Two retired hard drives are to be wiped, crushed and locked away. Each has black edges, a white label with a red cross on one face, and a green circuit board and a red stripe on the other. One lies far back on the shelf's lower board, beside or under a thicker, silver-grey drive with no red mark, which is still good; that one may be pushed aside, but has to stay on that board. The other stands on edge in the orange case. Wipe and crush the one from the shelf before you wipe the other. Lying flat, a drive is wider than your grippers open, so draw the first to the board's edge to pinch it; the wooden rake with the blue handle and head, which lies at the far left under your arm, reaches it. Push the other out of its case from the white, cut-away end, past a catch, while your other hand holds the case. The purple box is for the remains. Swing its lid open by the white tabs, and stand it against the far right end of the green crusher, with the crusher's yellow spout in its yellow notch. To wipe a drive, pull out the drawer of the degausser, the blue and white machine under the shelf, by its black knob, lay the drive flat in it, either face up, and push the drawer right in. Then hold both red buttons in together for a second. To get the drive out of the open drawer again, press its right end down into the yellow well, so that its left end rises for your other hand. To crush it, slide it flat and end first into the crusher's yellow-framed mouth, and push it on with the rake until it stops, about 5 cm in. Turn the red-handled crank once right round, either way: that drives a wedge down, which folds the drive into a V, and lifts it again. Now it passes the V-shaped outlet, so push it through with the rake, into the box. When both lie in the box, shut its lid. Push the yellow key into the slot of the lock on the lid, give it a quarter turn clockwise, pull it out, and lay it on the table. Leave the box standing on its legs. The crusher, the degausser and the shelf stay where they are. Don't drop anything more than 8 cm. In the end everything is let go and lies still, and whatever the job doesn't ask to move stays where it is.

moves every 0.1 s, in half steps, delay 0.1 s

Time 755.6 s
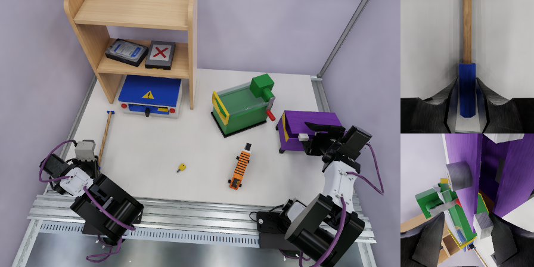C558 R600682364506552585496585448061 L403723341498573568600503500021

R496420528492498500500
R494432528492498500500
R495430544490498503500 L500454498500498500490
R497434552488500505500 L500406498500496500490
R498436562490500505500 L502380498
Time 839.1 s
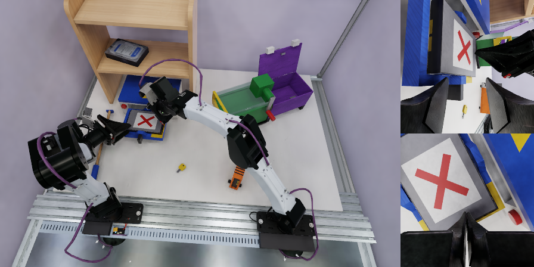C558 R462703391443572538556500583000 L433697378558520579538407496048

L503500486502506496500
L503500488502506496500
L504502492
L502502496
hold
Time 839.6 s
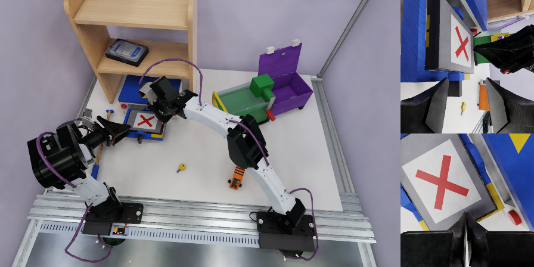C558 R462702391443572539556500583000 L433697377561518577535407494048

hold
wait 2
R500508496
R497516490498500498500
R501530484
R505544478
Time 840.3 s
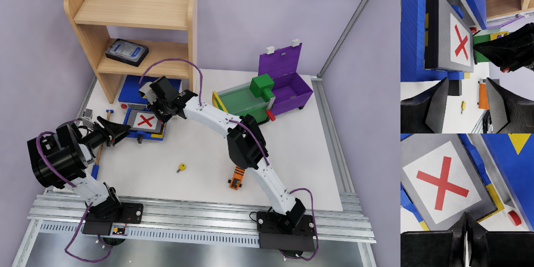C558 R461702391442572539556500583000 L433697376561518577535407494048

R514560473496500496500
R519566475496500496500
R519566477494500494500
R522574475491500491500
R524582470489500489500
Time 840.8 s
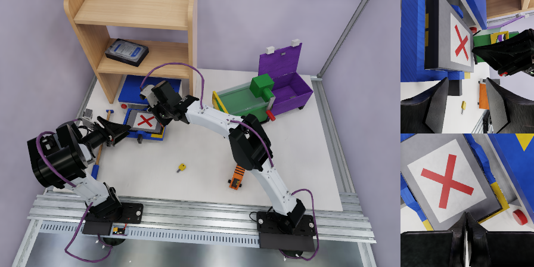C558 R461703389439568541556500583000 L433697376561518577535407493048

R528588468489500487500
R528590466487500485500
R530594464485500483500
R532600462483500481500
R536604460483500479500
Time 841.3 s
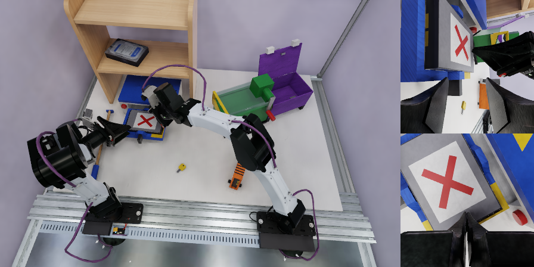C558 R462703389437564543556500583000 L433697376561518577535407493048

R537608458481500479500
R537612456481500477500
R537612456478500475500
R537612456478500475500
R537612456476500473500
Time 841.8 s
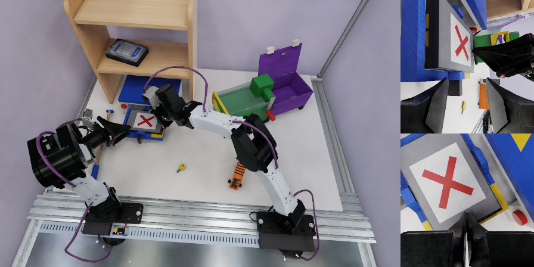C558 R462703389435562545556499583000 L433697377561518577535407494048

R537612456476500473500
R537612456476500473500
R537612456476500473500
R537608458476498473500
R535606458476498475500
